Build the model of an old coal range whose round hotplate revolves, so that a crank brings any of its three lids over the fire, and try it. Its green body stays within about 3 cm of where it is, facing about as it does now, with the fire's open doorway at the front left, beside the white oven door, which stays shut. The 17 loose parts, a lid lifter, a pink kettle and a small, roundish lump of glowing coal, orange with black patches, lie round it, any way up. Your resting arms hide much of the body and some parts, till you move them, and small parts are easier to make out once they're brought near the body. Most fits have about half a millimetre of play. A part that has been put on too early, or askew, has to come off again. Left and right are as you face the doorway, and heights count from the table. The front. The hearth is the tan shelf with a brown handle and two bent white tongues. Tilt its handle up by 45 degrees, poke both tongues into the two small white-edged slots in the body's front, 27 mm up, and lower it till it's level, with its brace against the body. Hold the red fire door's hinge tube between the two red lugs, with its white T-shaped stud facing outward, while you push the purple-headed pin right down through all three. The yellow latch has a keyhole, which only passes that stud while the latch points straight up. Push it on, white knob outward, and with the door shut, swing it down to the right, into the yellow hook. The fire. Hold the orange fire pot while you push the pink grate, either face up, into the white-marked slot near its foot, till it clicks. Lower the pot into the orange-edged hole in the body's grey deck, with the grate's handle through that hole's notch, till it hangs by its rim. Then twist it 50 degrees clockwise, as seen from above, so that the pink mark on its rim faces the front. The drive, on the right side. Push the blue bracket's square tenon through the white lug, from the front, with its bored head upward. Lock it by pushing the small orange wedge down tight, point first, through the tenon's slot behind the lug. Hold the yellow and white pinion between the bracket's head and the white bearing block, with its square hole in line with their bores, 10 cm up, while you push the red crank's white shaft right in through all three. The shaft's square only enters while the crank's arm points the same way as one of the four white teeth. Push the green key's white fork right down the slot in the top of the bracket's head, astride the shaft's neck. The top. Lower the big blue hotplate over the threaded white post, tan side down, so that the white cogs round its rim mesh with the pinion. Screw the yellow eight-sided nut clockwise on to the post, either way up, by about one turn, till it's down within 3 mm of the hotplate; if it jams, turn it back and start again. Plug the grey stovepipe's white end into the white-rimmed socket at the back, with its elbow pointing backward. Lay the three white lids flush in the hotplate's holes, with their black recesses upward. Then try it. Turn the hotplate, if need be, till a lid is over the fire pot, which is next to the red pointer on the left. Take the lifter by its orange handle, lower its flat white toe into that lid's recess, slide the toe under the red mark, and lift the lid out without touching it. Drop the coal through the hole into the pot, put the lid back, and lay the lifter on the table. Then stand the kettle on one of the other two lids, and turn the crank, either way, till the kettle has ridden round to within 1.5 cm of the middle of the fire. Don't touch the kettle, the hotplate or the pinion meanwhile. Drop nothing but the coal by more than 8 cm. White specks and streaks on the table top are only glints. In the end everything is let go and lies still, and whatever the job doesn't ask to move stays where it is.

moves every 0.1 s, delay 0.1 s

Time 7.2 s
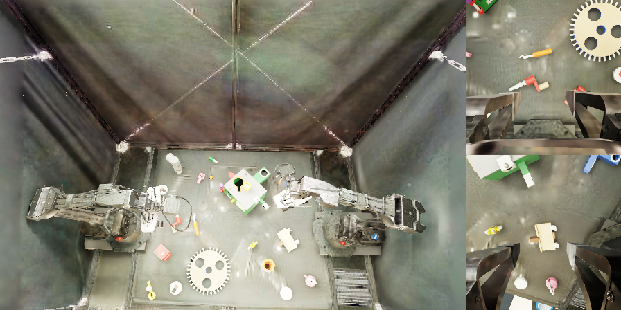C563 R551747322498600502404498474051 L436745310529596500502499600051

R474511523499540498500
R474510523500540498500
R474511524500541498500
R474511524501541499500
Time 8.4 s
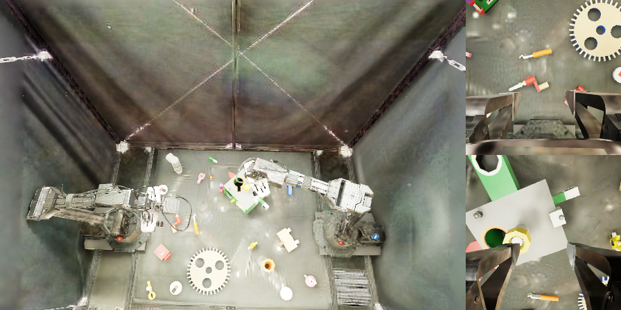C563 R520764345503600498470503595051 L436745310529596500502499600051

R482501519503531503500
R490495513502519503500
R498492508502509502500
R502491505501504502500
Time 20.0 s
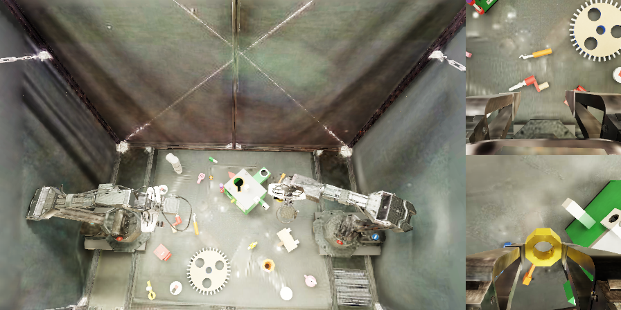C563 R552780338490599502599510487036 L436745310529596500502499600051

R531529490499506499490
R523524493499505499490
R523526493499505498490
R524529492498506497490
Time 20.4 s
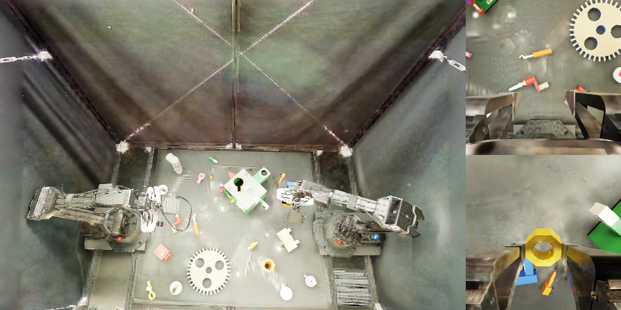C563 R561787335489599503598511482036 L436745310529596500502499600051

R525530491497506496490
R523527492497505496490
R515519495498504497490
R511517496498503496490
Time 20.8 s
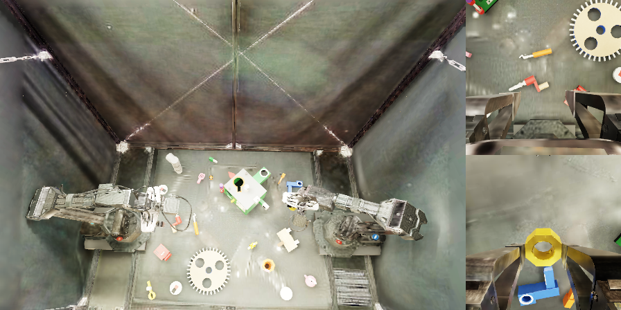C563 R569794333491600503597510477036 L436745310529596500502499600051

R510518496497503496490
R510519496497503495490
R509518497497502495490
R508516496497502495490
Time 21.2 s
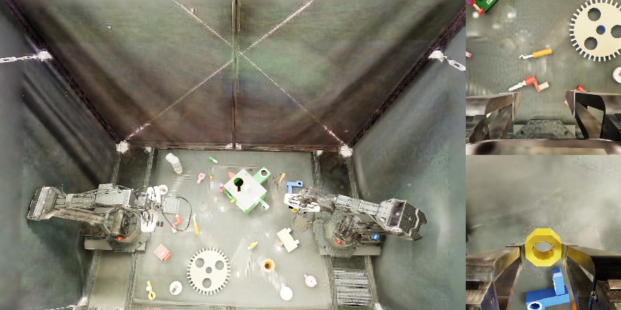C563 R571798332492600502596509474036 L436745310529596500502499600051

R509515497497502495490
R509515497497502495490
R509516496497502495490
R507514496497502495490
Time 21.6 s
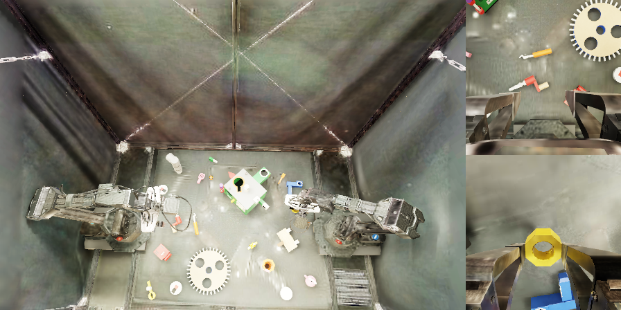C563 R573800332493600501596507473036 L436745310529596500502499600051

R506511497498501496490
R505509497498501496490
R505508497498501496490
R504507497498501496490
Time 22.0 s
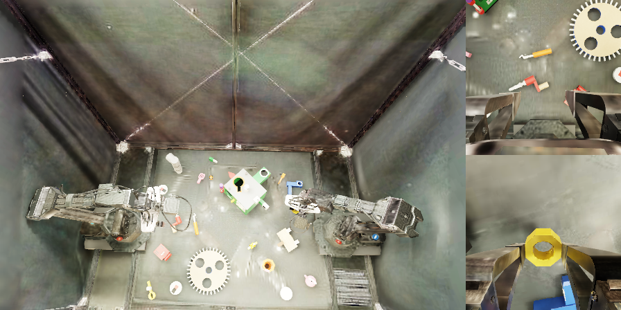C563 R573802332494600501596506472036 L436745310529596500502499600051

R504507498498501497490
R503505498
R502504499
R501502499
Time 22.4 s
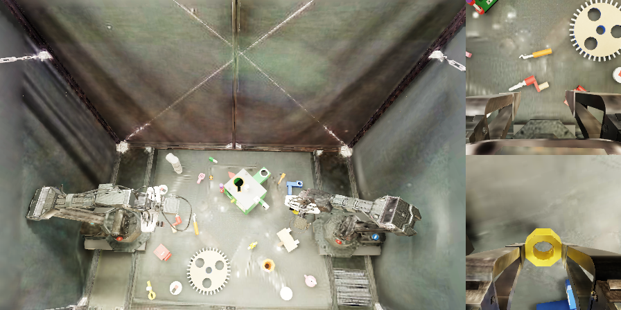C563 R574803331497600499596503471036 L436745310529596500502499600051

hold
hold
R502508498499500499490
R504515497499500498490
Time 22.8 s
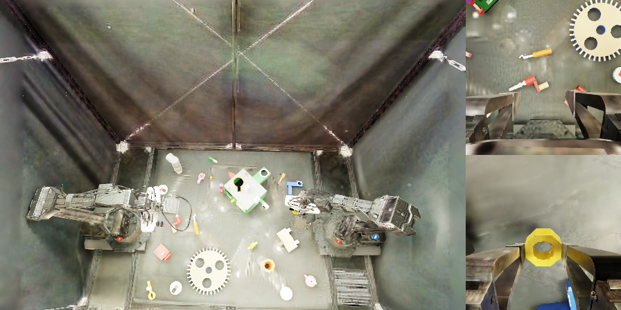C563 R574804331497600499596502471036 L436745310529596500502499600051

R503517498
R502516499
R498510501
R496504503501499501490
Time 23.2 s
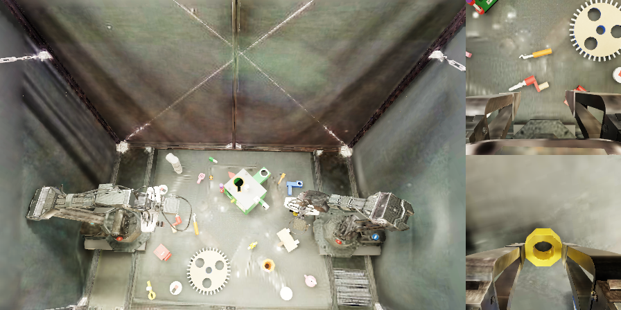C563 R575809330499600498596501471036 L436745310529596500502499600051

R497502502
R497502502
R498502501
R498502502
R498502501
R498502502
R498502501
R498502502
R498502501
R498502502
R498502502
R498502502
R498502502
R499501501
R500500500500500500490
R500500500500500500514
R500500500500500500513
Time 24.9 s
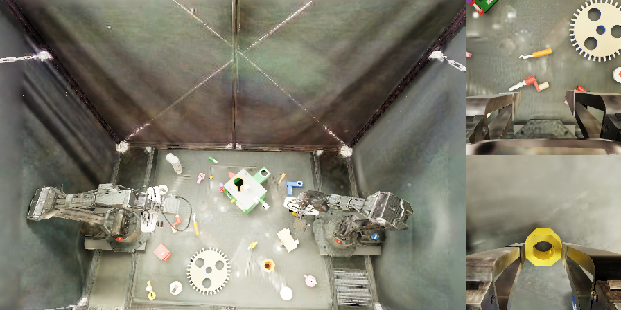C563 R575809331498600498596501471036 L436745310529596500502499600051

R500501500500500500511
hold
hold
hold
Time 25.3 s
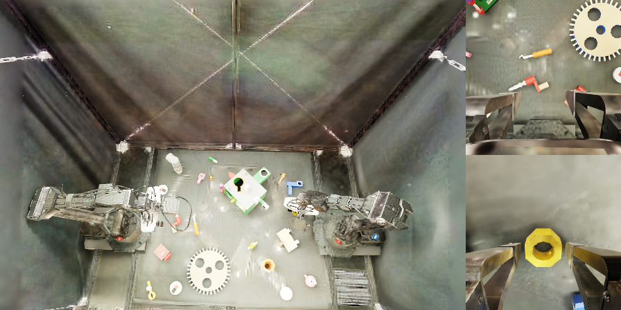C563 R575809331498600498596501471047 L436745310529596500502499600051

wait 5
R498494501
R495489502501500502500
R495480503
R494472504
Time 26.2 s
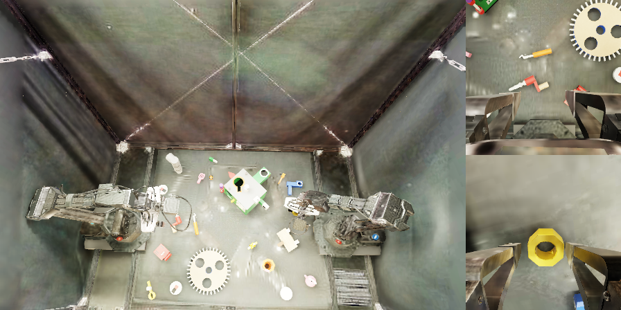C563 R575808330498600498596501471047 L436745310529596500502499600051

R497471503501500501500
R499473501500500500500
R498482502
R497490503
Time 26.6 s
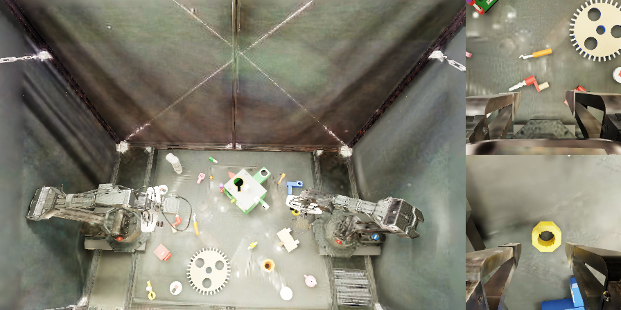C563 R576800330499600498596500471047 L436745310529596500502499600051

R495494504
R495495504
R495495504
R495496504
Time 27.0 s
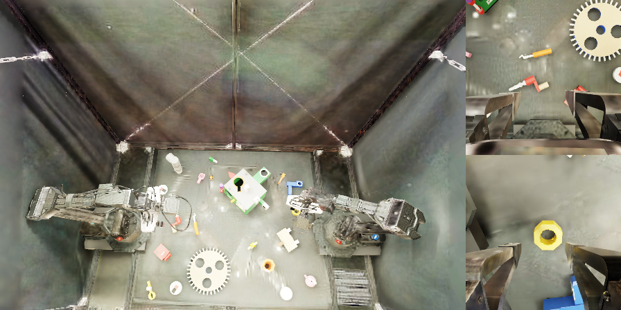C563 R576799330499600497596500471047 L436745310529596500502499600051

R496497503
R498498502
R499498502
hold
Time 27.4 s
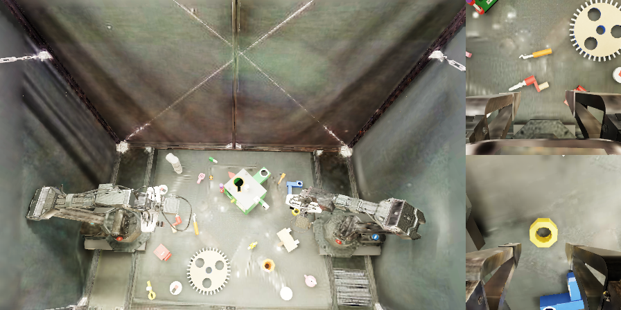C563 R575798331498600498596501471047 L436745310529596500502499600051

hold
hold
hold
R494501491499503496485
R487501483499506492485
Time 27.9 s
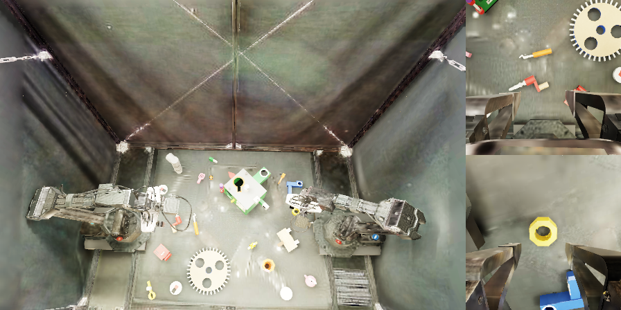C563 R575798331498600498595501469044 L436745310529596500502499600051

R481503469499507488491
R478503462500509485500
R476502458504512484500
R476502457508513484500
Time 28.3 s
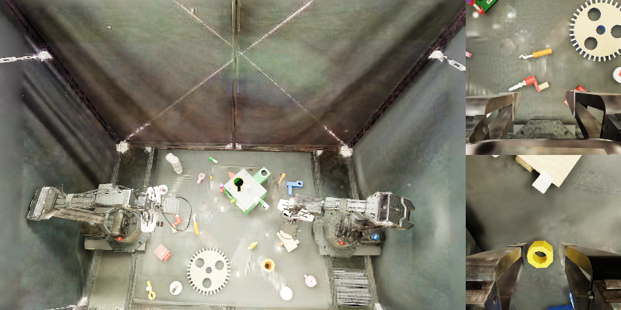C563 R568798321512599498589488456033 L436745310529596500502499600051

R474502455512515486500
R473502454516518487500
R472502453519520491500
R473501454521521494500
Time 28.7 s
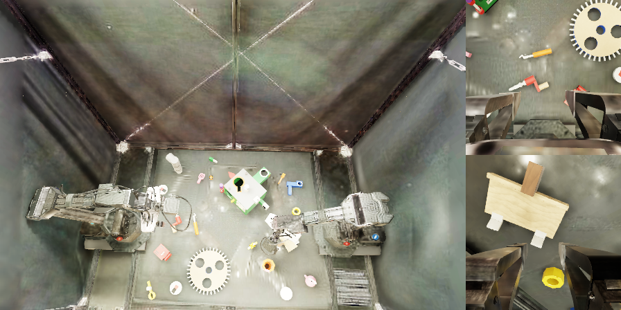C563 R558799306529595508572484433033 L436745310529596500502499600051

R477500460519519497500
R481498467517516500500
R489498481510509500500
R496498492504502500500
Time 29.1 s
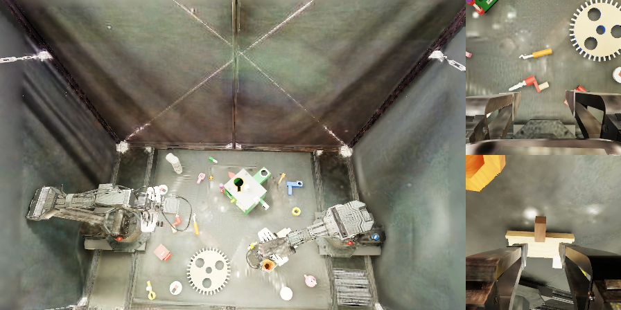C563 R550799293536591521553499415033 L436745310529596500502499600051

R499499498
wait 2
R499499499
hold
R504507502
R509515503500500499500
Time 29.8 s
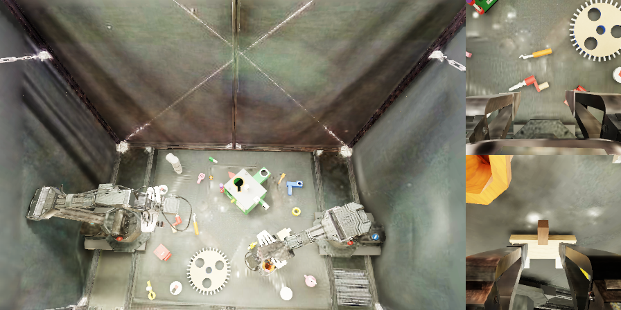C563 R549799292536590523552501414033 L436745310529596500502499600051

R513523506
R516526508
R511520507501500499500
R507513505500500500500
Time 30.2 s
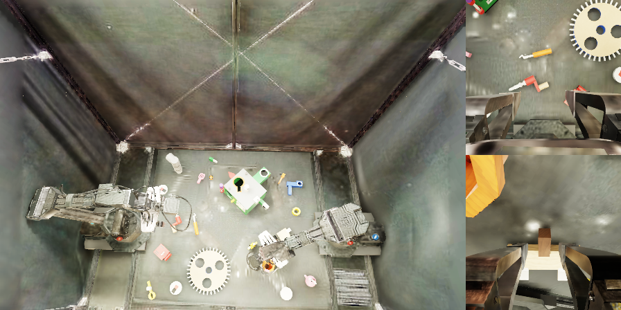C563 R551806292536590523552501415033 L436745310529596500502499600051

R505507504
R506504504
R506503503
R506502503
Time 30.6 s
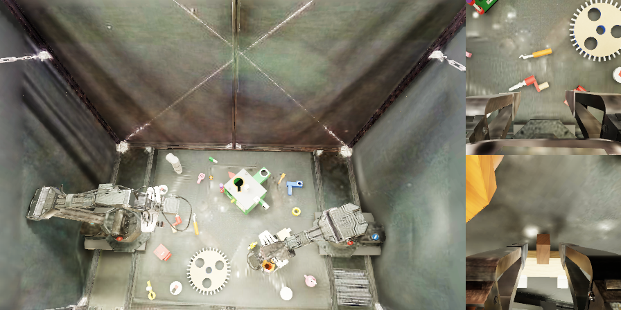C563 R551808293535591523552501415033 L436745310529596500502499600051

R506502503
R504501502
R502500502
hold
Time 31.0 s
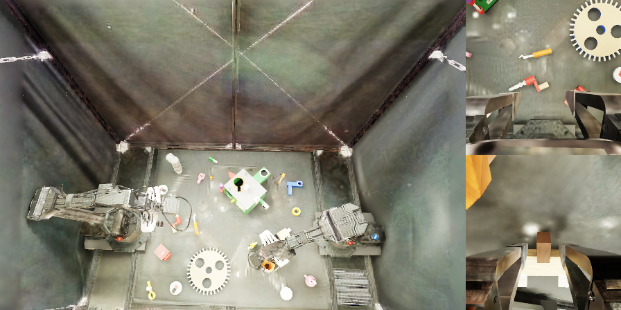C563 R553808293536591523552501415033 L436745310529596500502499600051

hold
hold
R500500499500500500467
R500500500500500500467
R500500500500500500482
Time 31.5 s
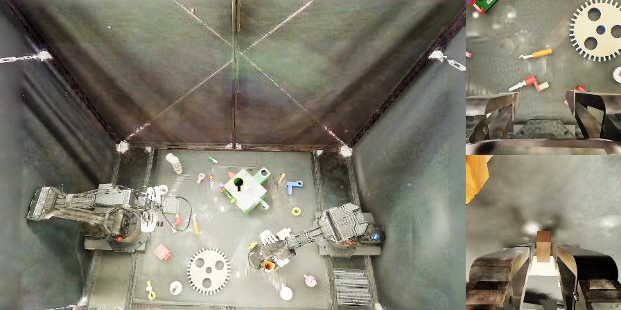C563 R553808294536590523552501414016 L436745310529596500502499600051

R500500500500500500488
R500500500500500500488
R500500500500500500488
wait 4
R497490499500500501490
R495480499500500502490
R485470496495499506490
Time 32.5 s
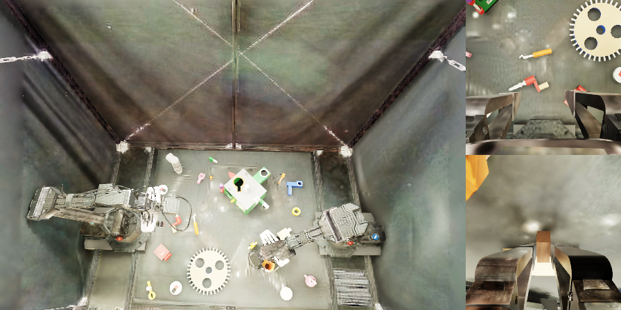C563 R553807294537590523552501414013 L436745310529596500502499600051

R474465494490498509490
R456465493483497514490
R443466493478497518490
R434472498478497519490
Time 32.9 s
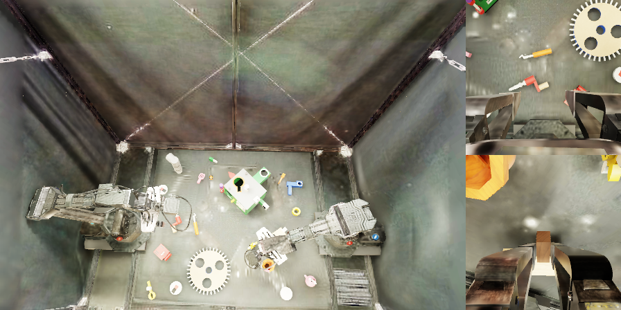C563 R545798292528595512555494417013 L436745310529596500502499600051

R431477502479497519490
R430480510481497520490
R431484516483497520490
R434487526485497520490
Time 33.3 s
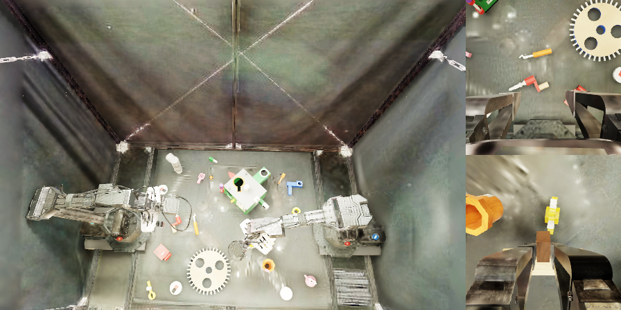C563 R523791294507599488562487422013 L436745310529596500502499600051

R436489532487498520490
R442493541489499519490
R445495547490500519490
R453498553492501519490
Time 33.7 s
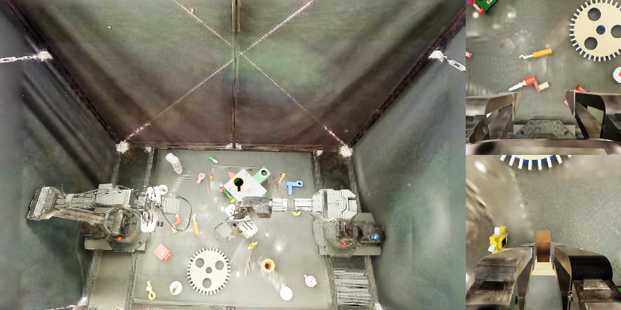C563 R503789307487595473568489427013 L436745310529596500502499600051

R458500557494502519490
R467499553496502517490
R474497547497502515490
R483494528498502510490
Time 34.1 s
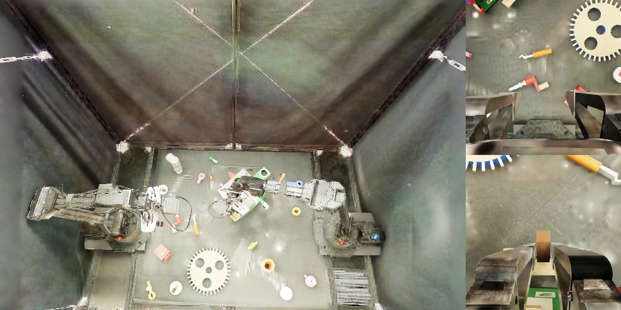C563 R492792326469589467569498428013 L436745310529596500502499600051

R488493511499502506490
R490491501499500504490
R492492498500500504490
R493492499500500503490
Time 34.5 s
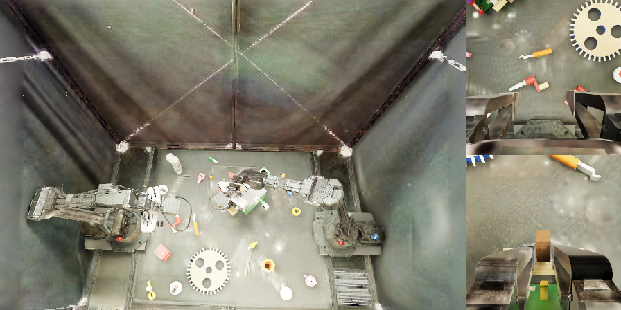C563 R490792331464587467568500426013 L436745310529596500502499600051

R493492499
R494493498
R496495498
R498497498
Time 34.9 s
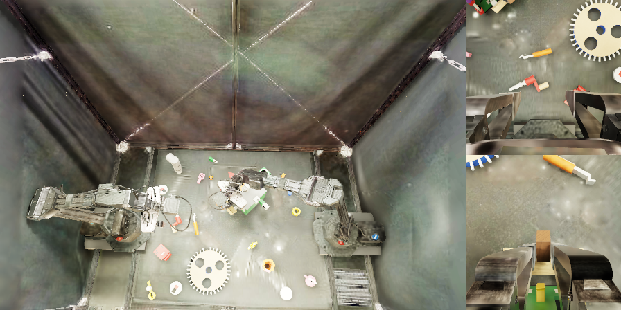C563 R489791331463587467567501426014 L436745310529596500502499600051

R499497500
R499497500
R499498501
R500498501
hold
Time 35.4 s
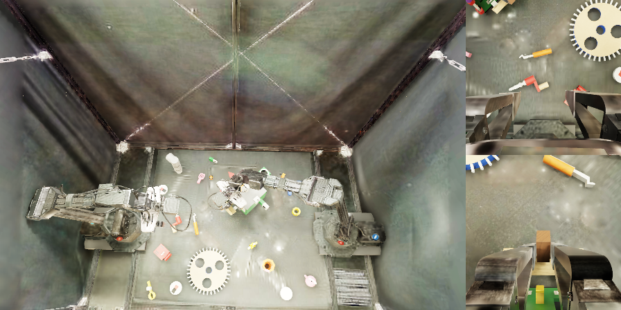C563 R488791331462586467568502426014 L436745310529596500502499600051

hold
R502500500
R503501500499500500490
R504501500
R505502501
R506502502
R505501502
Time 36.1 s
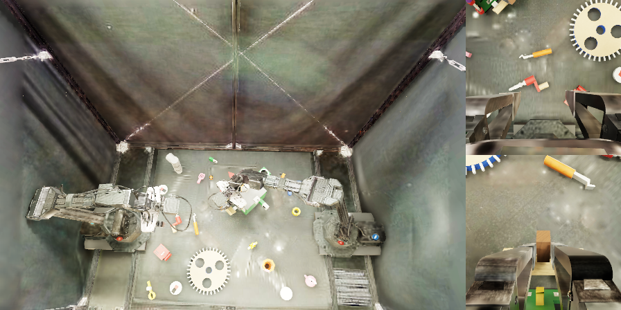C563 R488791330462586466568502427014 L436745310529596500502499600051

R505501503
R506500503
R506500503
R506500503
R506499504
R506500503
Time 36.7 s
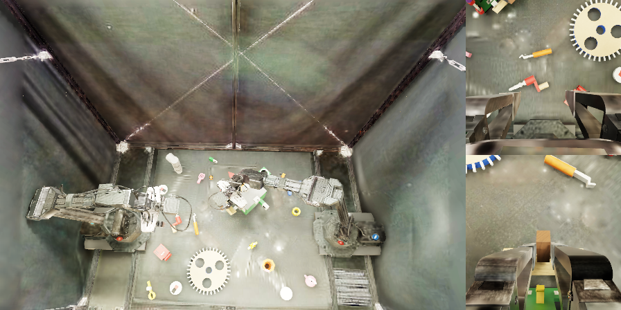C563 R489791331462586466568502427014 L436745310529596500502499600051

R506500503
R506500503
R506500503
R506500503
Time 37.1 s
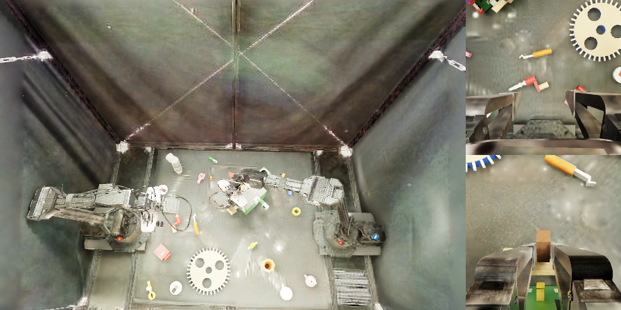C563 R489791331462586466568502427014 L436745310529596500502499600051

R506500503
R506500503
R507498504
R508498505
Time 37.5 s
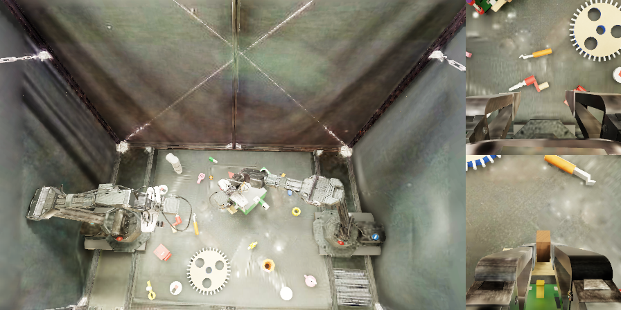C563 R490791332462586466568502427014 L436745310529596500502499600051

R509498506
R509499506
R509501508
R509504510
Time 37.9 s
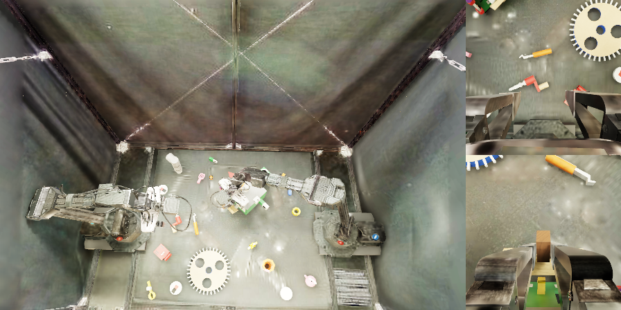C563 R490790332462586466569502427014 L436745310529596500502499600051

R509504510
R508504509
R508504509
R509504510
R508504509
R508504510
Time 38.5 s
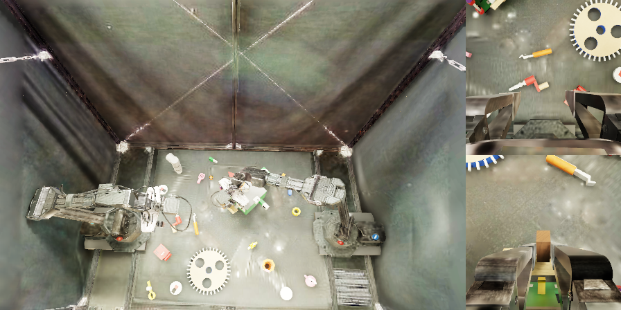C563 R490790332461585465569502428014 L436745310529596500502499600051

R507504509
R507504509
R505502508
R504503507
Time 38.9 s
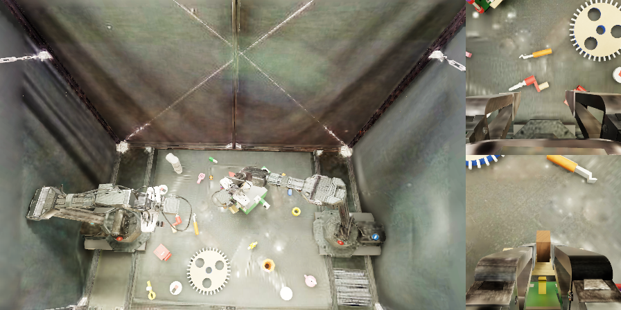C563 R492790333462586465568501427014 L436745310529596500502499600051

R502501504
R497499497
R494498491
R494498491
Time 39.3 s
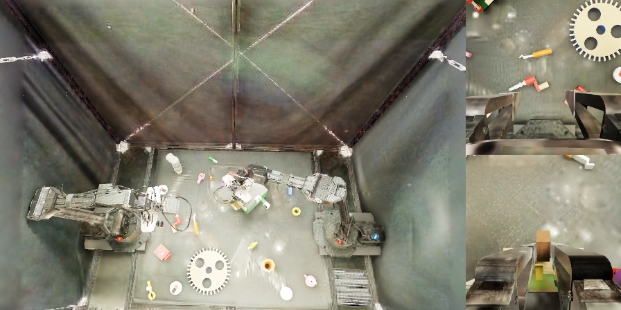C563 R494791337463587467567500426014 L436745310529596500502499600051

R494498491
R495498493
R496498494
R498499497
hold
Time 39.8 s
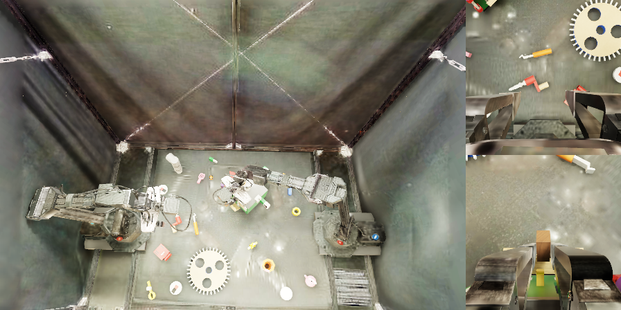C563 R493791335462586466568501426014 L436745310529596500502499600051

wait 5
R501499501
R502497503
R504500503501500499490
R504501504502500498490
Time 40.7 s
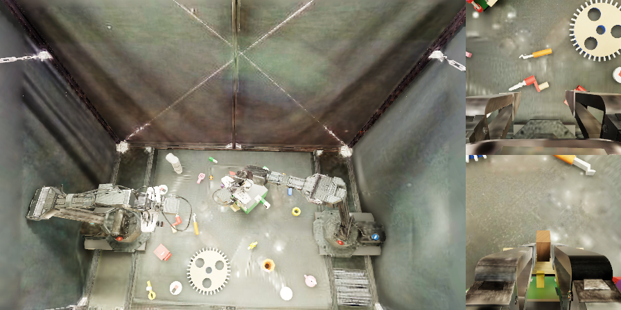C563 R493791335462586466568501427014 L436745310529596500502499600051

R504501504
R503500503
R501499502
R501499501
